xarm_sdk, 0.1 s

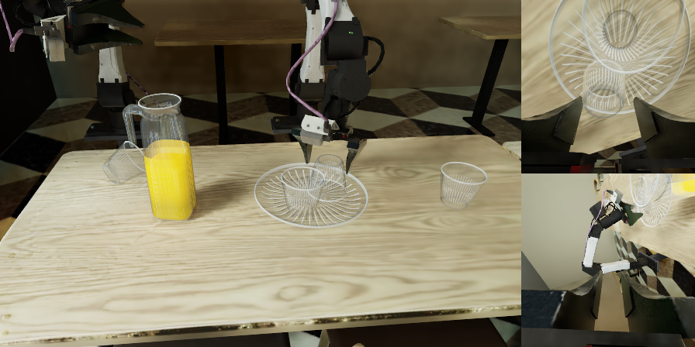R 274 -136 339, 37 86 -33, -26 -25 -93, 32. L 349 246 75, 29 -19 -94, -51 -86 2, 86. Camera 1065 38 500, -85 7 -53, 9 100 0
right.set_servo_cartesian([274.3, -136.0, 338.8, -109.7, 7.3, -26.0])
right.set_gripper_position(309)
left.set_servo_cartesian([349.0, 246.4, 74.6, 178.7, -20.3, -30.3])
left.set_gripper_position(844)

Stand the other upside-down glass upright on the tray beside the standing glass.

right.set_servo_cartesian([274.3, -136.0, 338.9, -109.7, 7.3, -26.0])
right.set_gripper_position(318)
left.set_servo_cartesian([359.6, 247.3, 70.1, 180.1, -22.6, -30.8])
left.set_gripper_position(850)
